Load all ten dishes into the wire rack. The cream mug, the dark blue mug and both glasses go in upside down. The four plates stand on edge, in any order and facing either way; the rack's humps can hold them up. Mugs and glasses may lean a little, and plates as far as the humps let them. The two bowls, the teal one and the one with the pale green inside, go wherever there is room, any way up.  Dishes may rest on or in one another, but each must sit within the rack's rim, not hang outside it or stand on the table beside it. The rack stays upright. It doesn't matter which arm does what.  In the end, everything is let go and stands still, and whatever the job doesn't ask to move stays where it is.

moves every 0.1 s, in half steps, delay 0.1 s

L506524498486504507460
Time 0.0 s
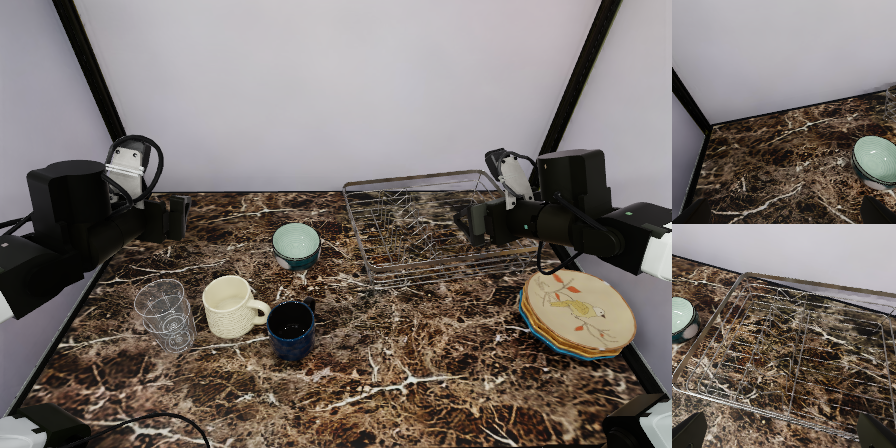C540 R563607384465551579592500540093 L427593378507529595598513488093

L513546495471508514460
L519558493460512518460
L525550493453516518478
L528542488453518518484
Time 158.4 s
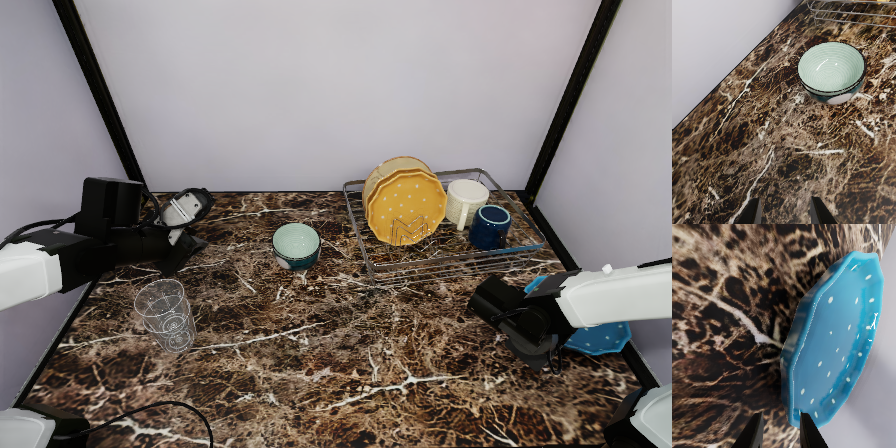C540 R600657353556570544557429542024 L436620380536558573570535438032

R522520515499492498500
R520520514499492498500
R521518512499494498500
R516516509497494499500
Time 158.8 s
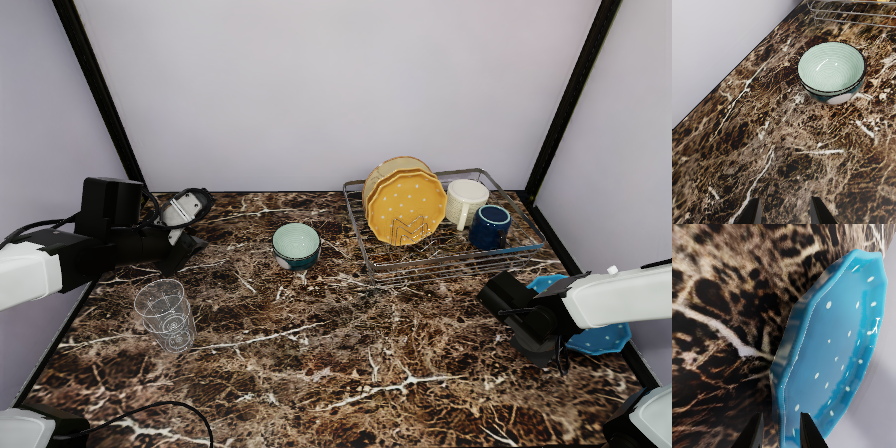C540 R604659356556570545556428542024 L436620380536558573570535438032

R517516505
R516518498495496498500
R519520493495498498500
R518520491493500498500
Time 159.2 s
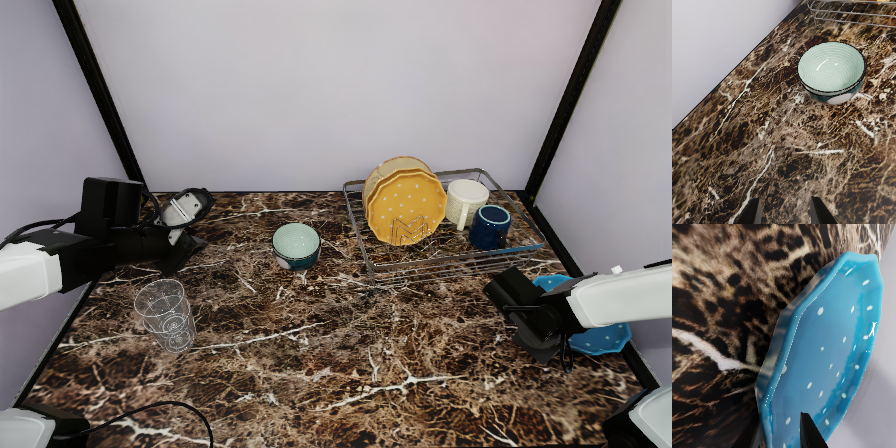C540 R606660358556569546555428542024 L436620380536558573570535438032

R514518491496500499494
R511516490496498499494
R507514489
R505512490
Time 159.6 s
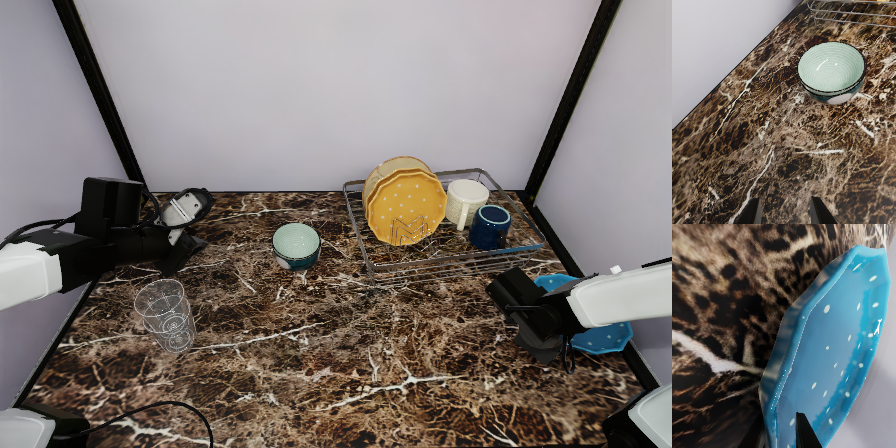C540 R608661358557569544555428542018 L436620380536558573570535438032

R505510490
R505510490
R504508492498498501482
R501504496498498501482
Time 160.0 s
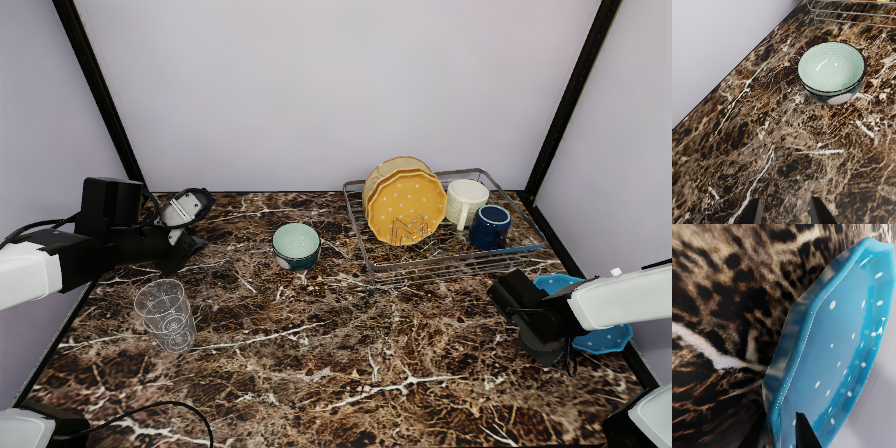C540 R608662357557570544554428543013 L436620380536558573570535438032

R498500501501500502492
R499496504
R499496504
R499496504
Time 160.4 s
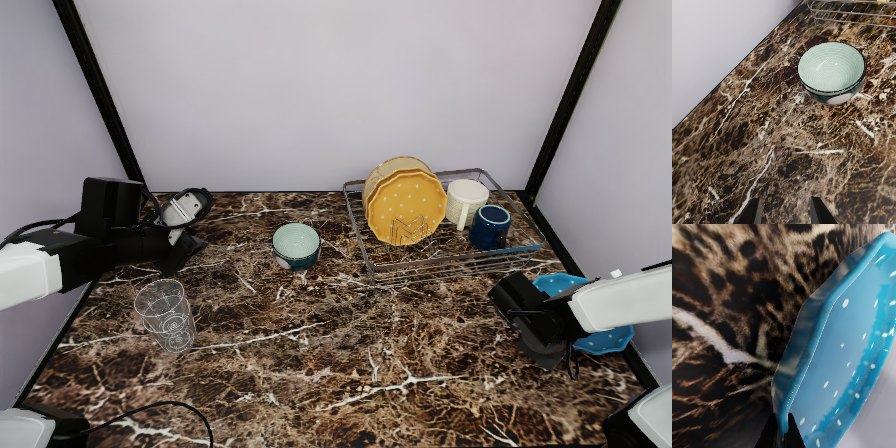C540 R608663356556571543554429545005 L436620380536558573570535438032

R499496504
R499496504
R499496504
R499496504
R499496504
R499496504
R499496504
R499496504
R499496504
R499496504
R499496504
R499496504
R499496504
R499496504
R499496504
R499496504
R499496503
R499496503
R501496502
R501498502
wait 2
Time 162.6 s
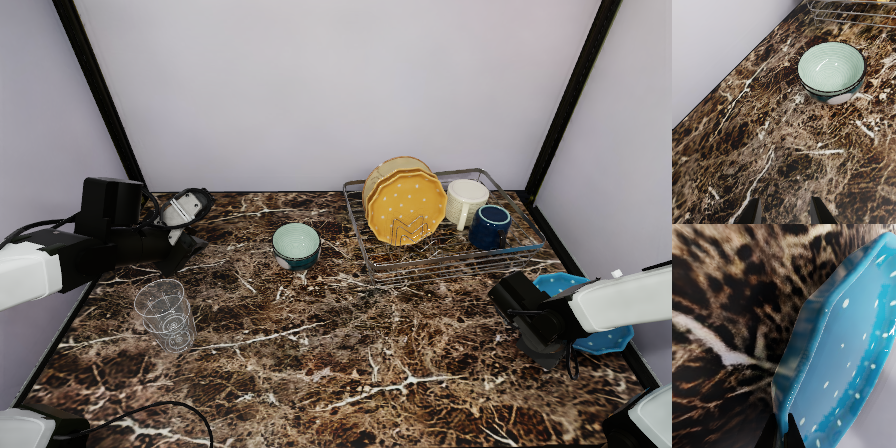C540 R608663356556571544555429544005 L436620380536558573570535438032

hold
hold
R505486485492502494496
R510472469486504490496
R497442473486504490496
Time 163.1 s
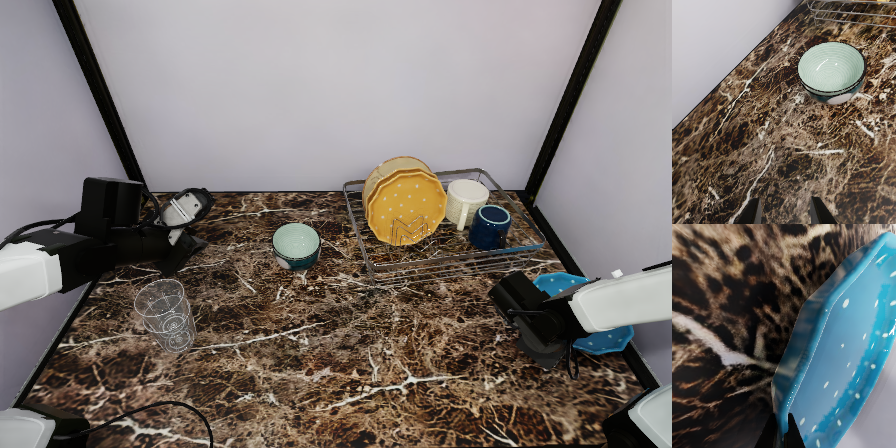C540 R608662356556571543555429544005 L436620380536558573570535438032

R485416480491502493496
R469408483497506503496
R464410477500512511496
R473430465501522521496
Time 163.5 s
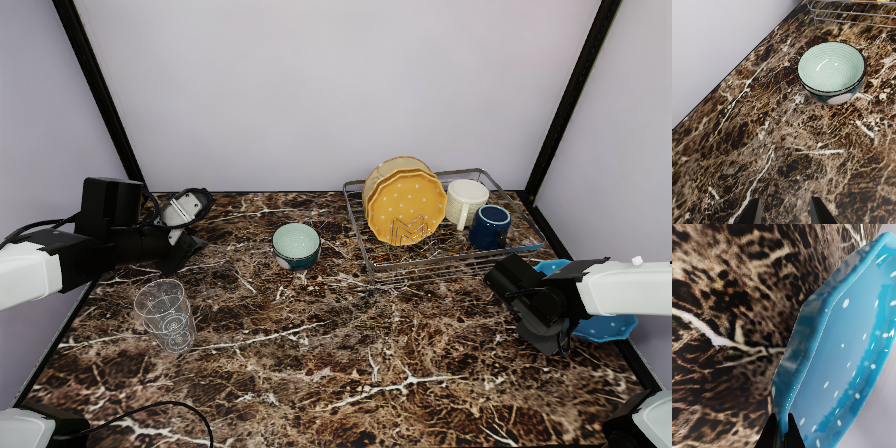C540 R604650357555572544558430542005 L436620380536558573570535438032

R478448457500528525496
R482460460502530531496
R477462466504532535496
R471460478506530536496
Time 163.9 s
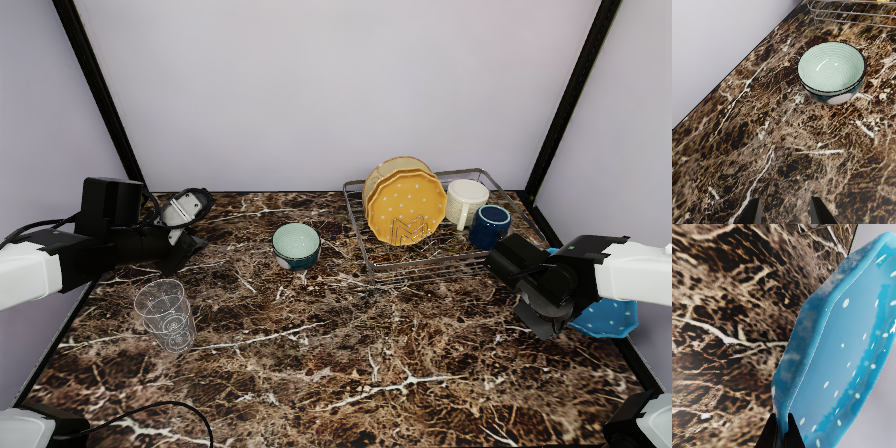C540 R599640355548576543573438528005 L436620380536558573570535438032

R466458487509530537496
R461456492511528538496
R461454497511528538496
R458452500514528540496
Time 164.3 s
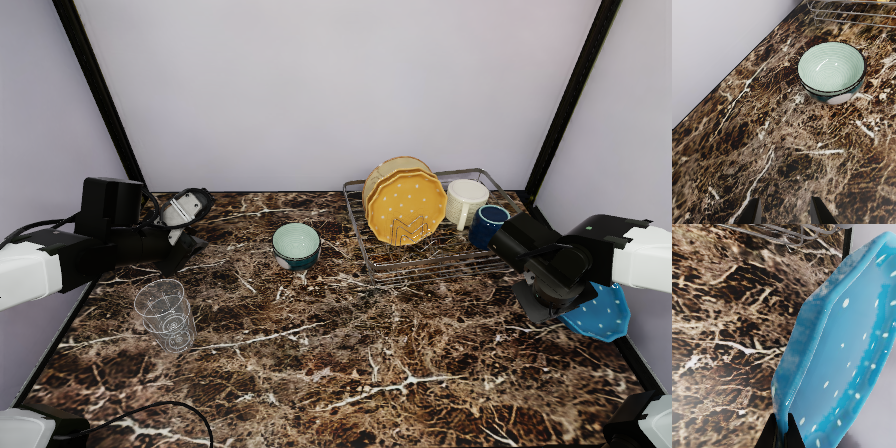C540 R594633356539581544587452510005 L436620380536558573570535438032

R457448504514526540496
R455446510514526540496
R453444512513524542496
R450442515513524542496
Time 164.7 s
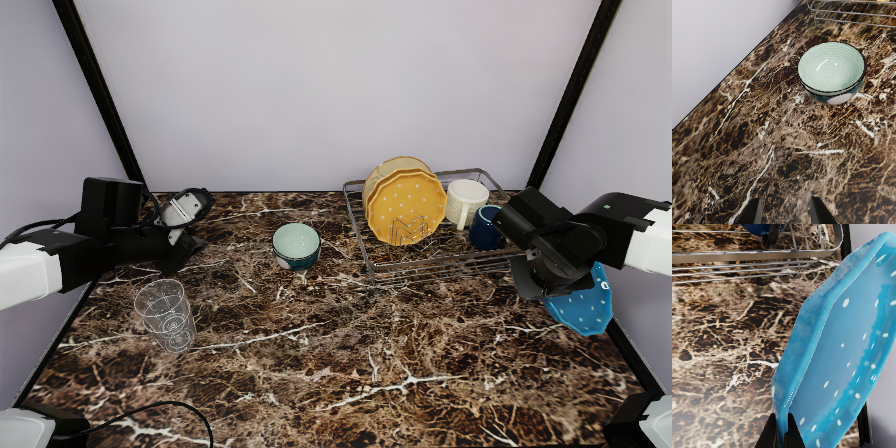C540 R588624360529582549595471492005 L436620380536558573570535438032

R449444518513522544496
R446444521513522544496
R445444524513522544496
R440440529513520544496
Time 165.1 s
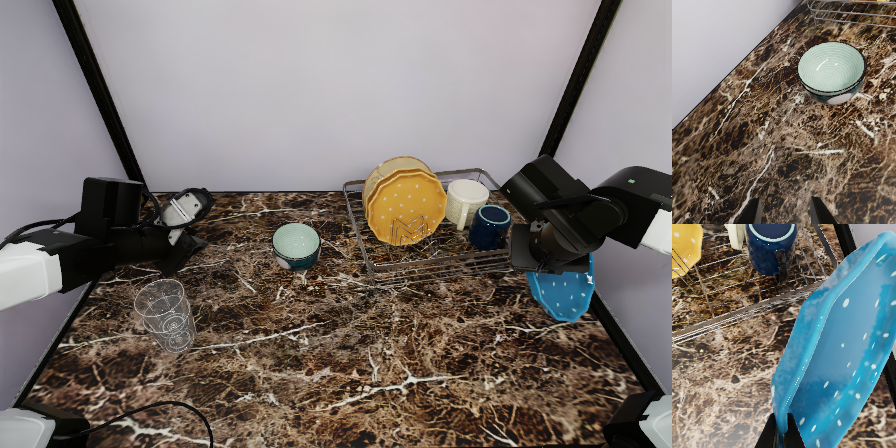C540 R583615363520581555597491478005 L436620380536558573570535438032

R438440534511520545496
R435442538512518547496
R434442540513518549496
R432440543513516550496
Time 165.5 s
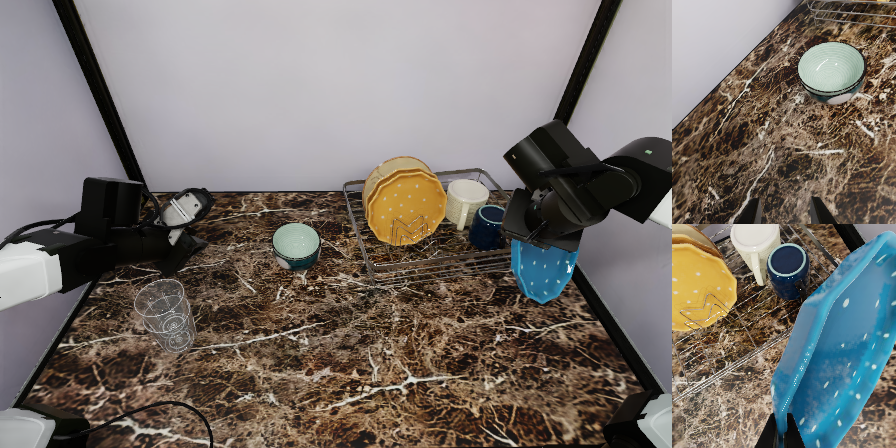C540 R576603369511577562592516463005 L436620380536558573570535438032

R430434548516516552496
R426430556517516554496
R424426561520516557496
R423426565520516557496
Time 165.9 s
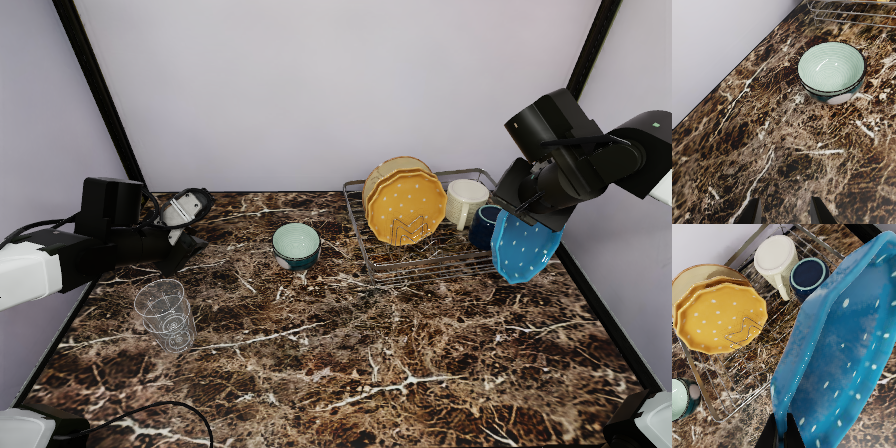C540 R571594375504574567581537455005 L436620380536558573570535438032

R419426566521514559496
R421426570519514561496
R420428575520514563496
R420430581521514565496
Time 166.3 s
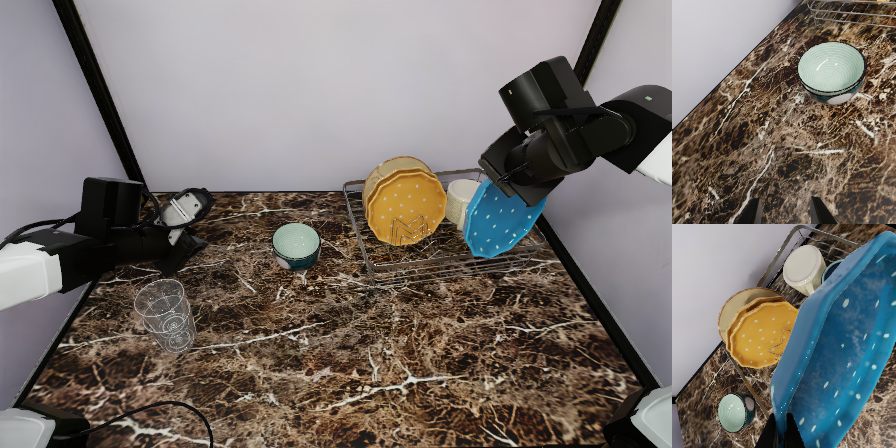C540 R564586383497568573565557449005 L436620380536558573570535438032

R422432587521514565496
R420436594519514565496
R417438597519514567496
R419450601519512567496
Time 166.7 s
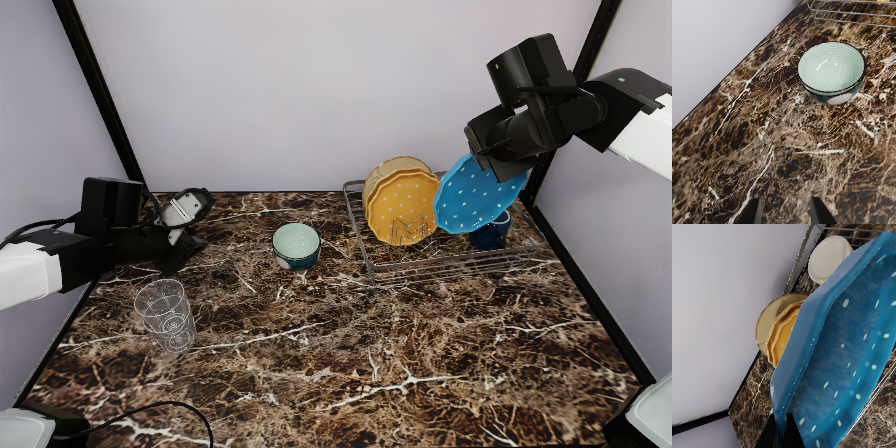C540 R558581393493563577544572445005 L436620380536558573570535438032

R422458597519510565496
R430464584518506557496
R440472570516500545496
R445474555515496537496
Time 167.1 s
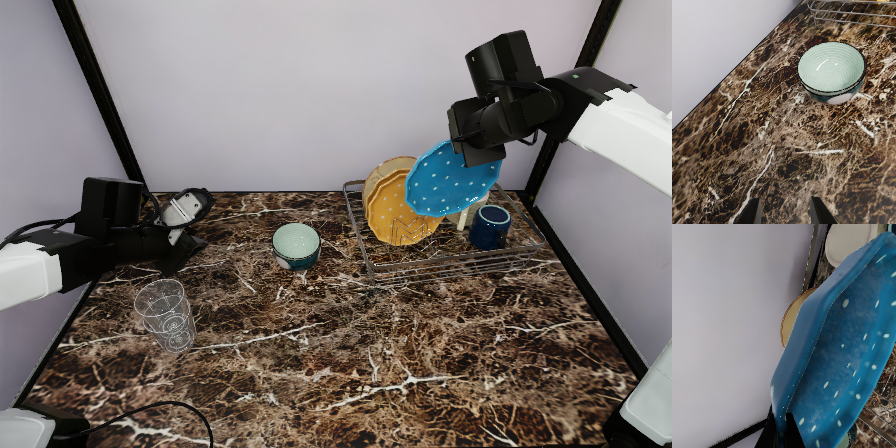C540 R553582404491560579524579443005 L436620380536558573570535438032

R451474547515492531496
R454474544514492527496
R455476541513490525496
R456476537512490523496
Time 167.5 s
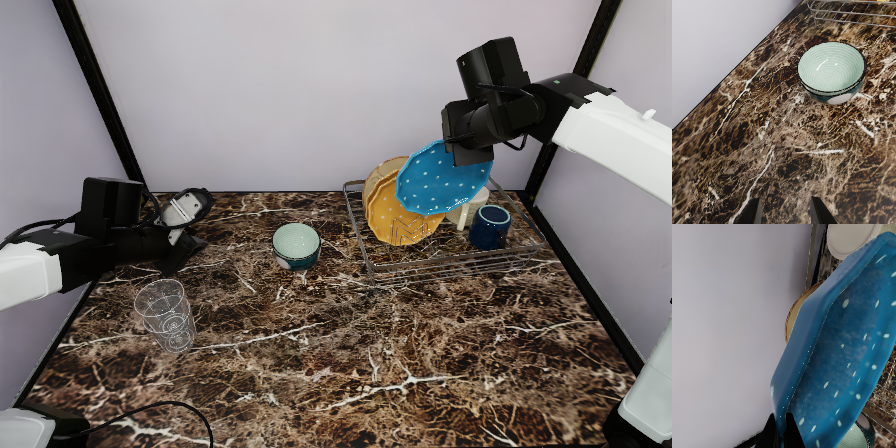C540 R551585409491560580516580442004 L436620380536558573570535438032

R455474535514488523496
R457470534514488523496
R457470534514488523496
R457472534514488521496
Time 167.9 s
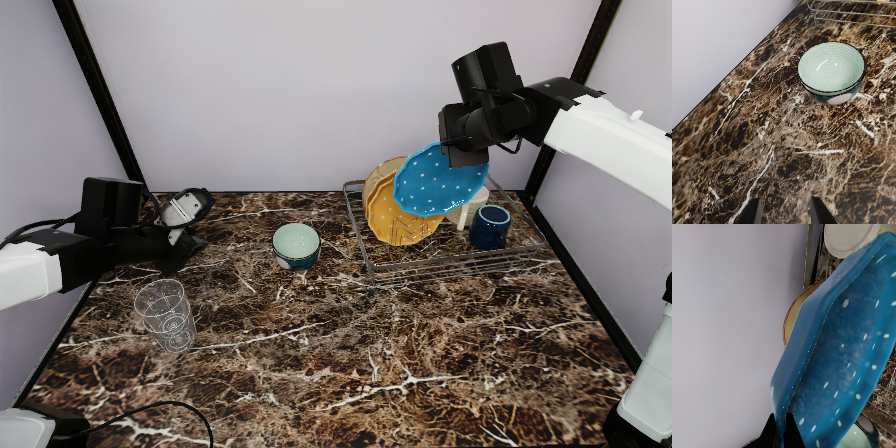C540 R550587411491560579514580441004 L436620380536558573570535438032

R457472530513488519496
R456468526513486519496
R459460523515486520496
R459456523515486520496
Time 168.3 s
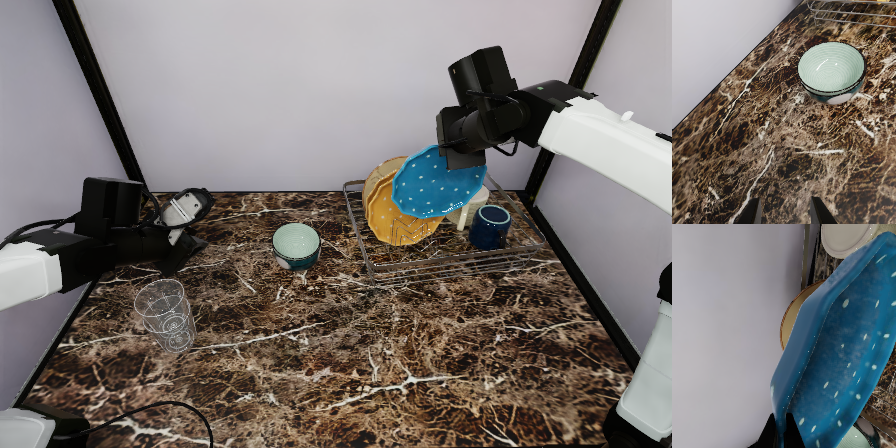C540 R550589412492561579513579440004 L436620380536558573570535438032

R459456523515486520496
R459456521515486520496
R460458520515488518496
R468466518514490516496
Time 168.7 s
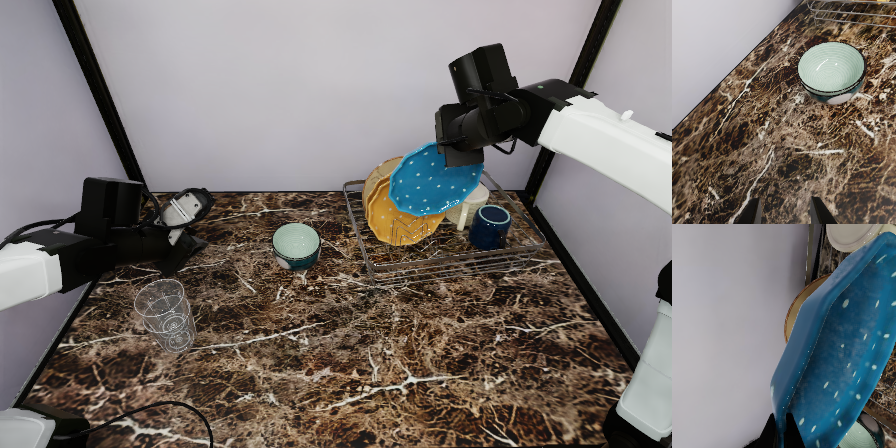C540 R549587413488560580512580442004 L436620380536558573570535438032

R477474512510492511496
R486484507507494508496
R493492505
hold
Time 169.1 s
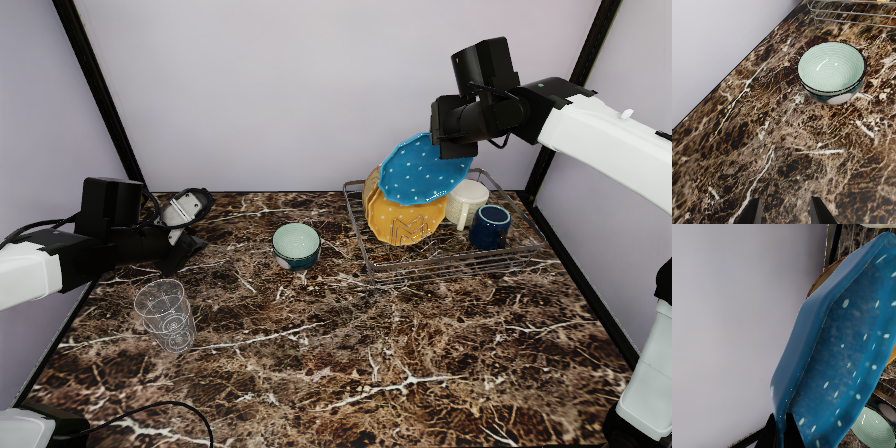C540 R545584414482555582509584446004 L436620380536558573570535438032

hold
R504502501
R504504499
R502504499
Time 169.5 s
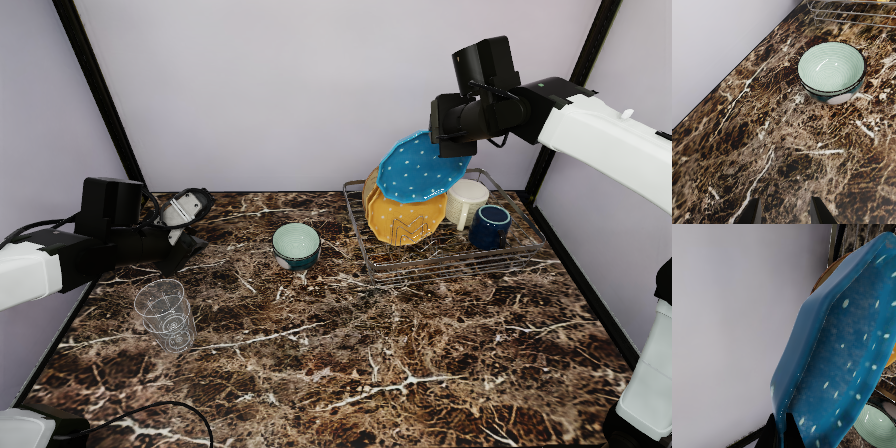C540 R545583415481554582508584446004 L436620380536558573570535438032

R502504499
R502504499
hold
R502504499
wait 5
R498520511495502498496
R495536527492502496496
R492550532488502496496
R493556534489500498496
R495548521492500501496
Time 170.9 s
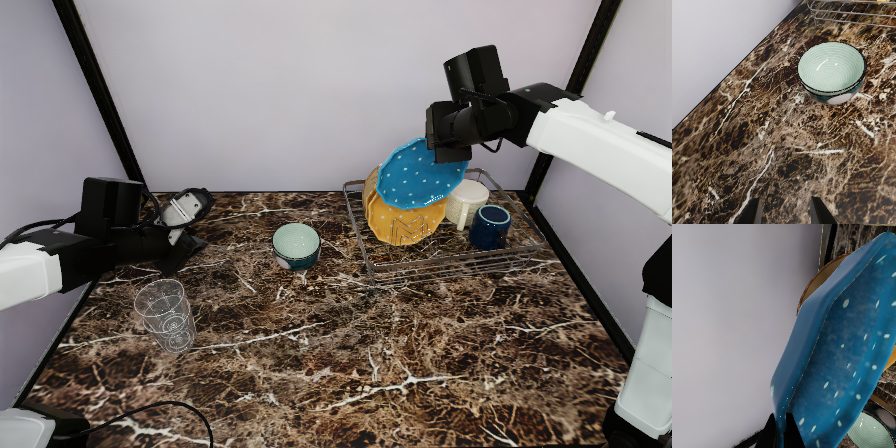C540 R544590418483558580510581443004 L436620380536558573570535438032

R494536508
R494534502
R495546498
R498548484
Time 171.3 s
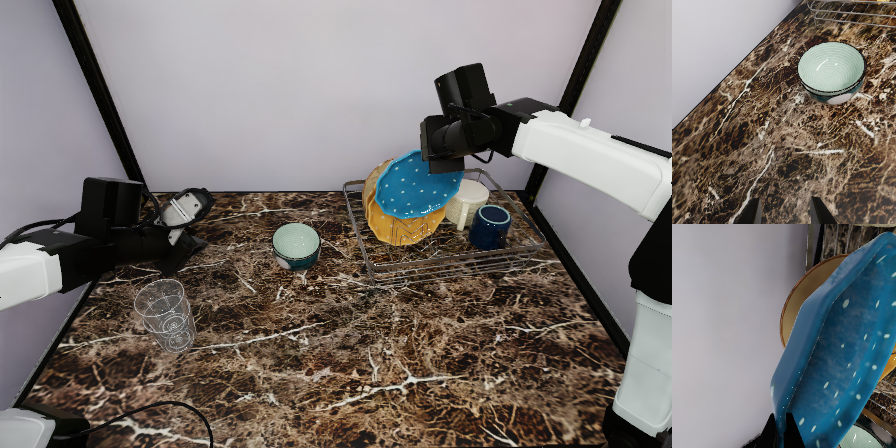C540 R544598421484560578511580441004 L436620380536558573570535438032

R503542471506498504496
R503536467506498506496
R507544466
R504538475501500502496
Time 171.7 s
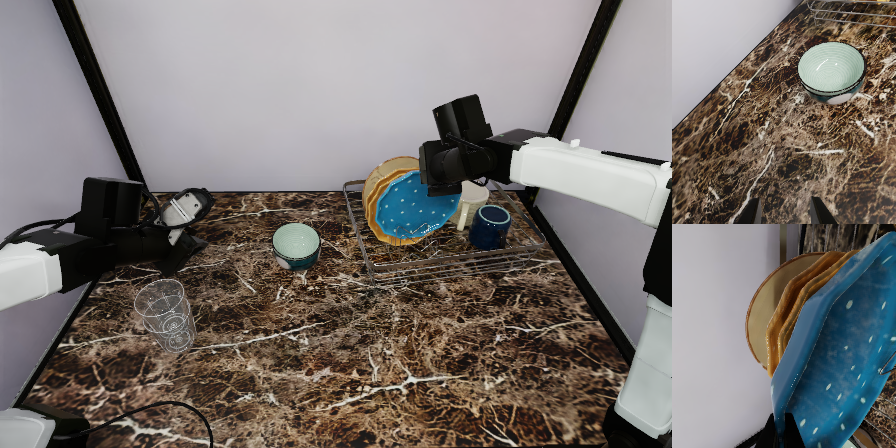C540 R545608418483561578511579440005 L436620380536558573570535438032

R503524478498500501496
R502504480
R500500489494500500496
R498504494492500501496
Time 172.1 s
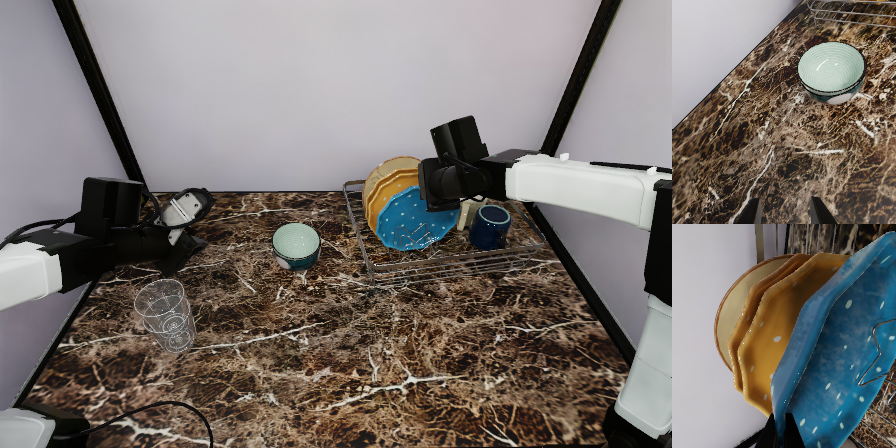C540 R546617417484562577511578439004 L436620380536558573570535438032

R497506499487500500496
R493506498487500500496
R492510503485500499496
R493516505485500499496
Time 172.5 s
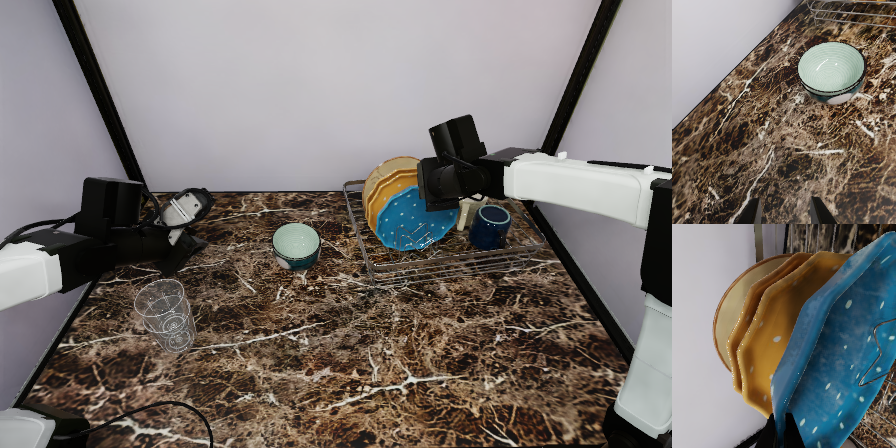C540 R545617418484563576512578438004 L436620380536558573570535438032

R496518506483500500496
R496518506483500500496
R499516503485500499496
R502516499487500500496
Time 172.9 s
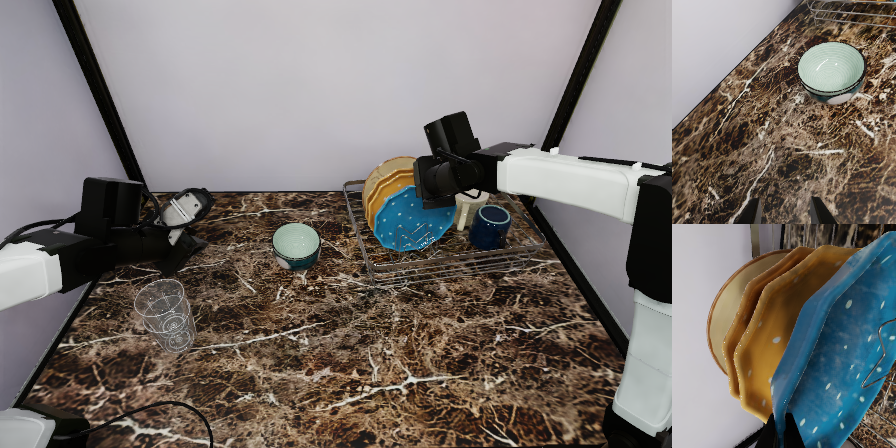C540 R544618420484566574513576436004 L436620380536558573570535438032

R503516497487502500496
R503514497490502501496
R503514497490502501496
R503514497490502501496
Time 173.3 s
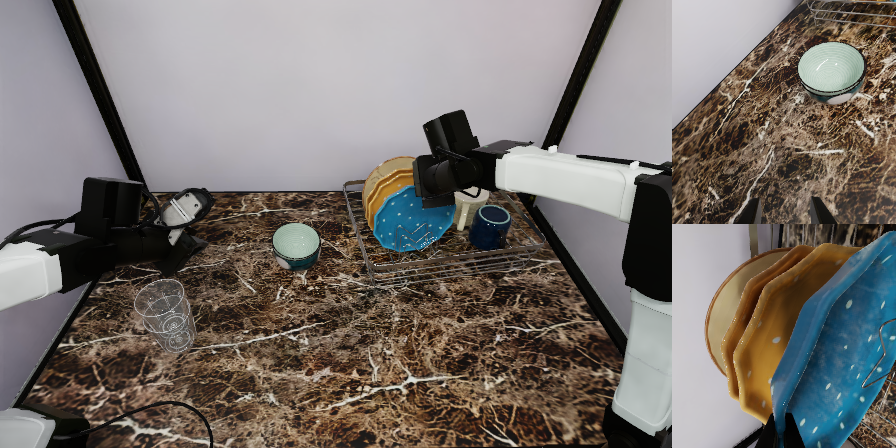C540 R544618420484566573513575435004 L436620380536558573570535438032

R502514495490502501496
R502514495491502499497
R502514493493500498497
R503512490495500498496
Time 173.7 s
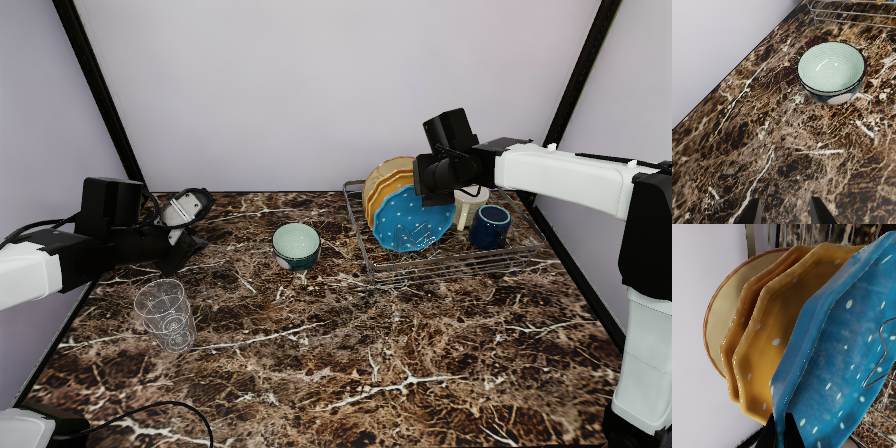C540 R544618421484567572511574434004 L436620380536558573570535438032

R503512490
R504512492
R504512492
R504510492
R504510492
R504510492
R504510492
R504510492
R504510492
R504510492
R504510492
R504510492
R504510492
R504510494
R504510494
R502510495
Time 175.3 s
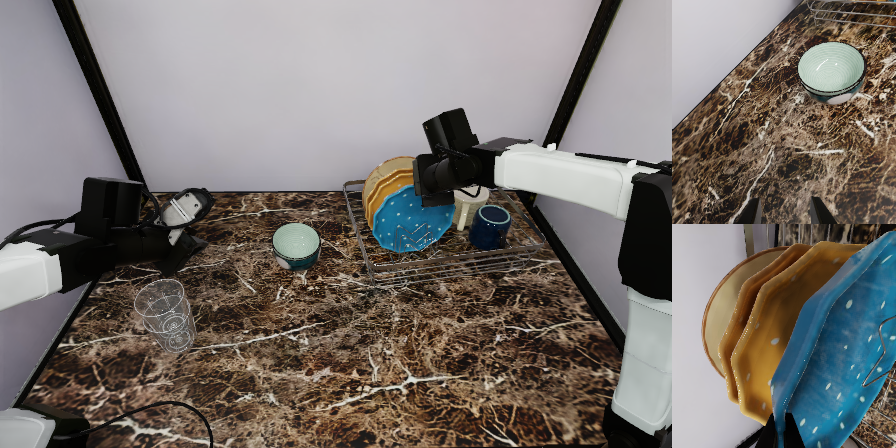C540 R544618420484568572511574433004 L436620380536558573570535438032

R502510495
R502510495495500498521
R502508495495500498521
R503508497497500497517
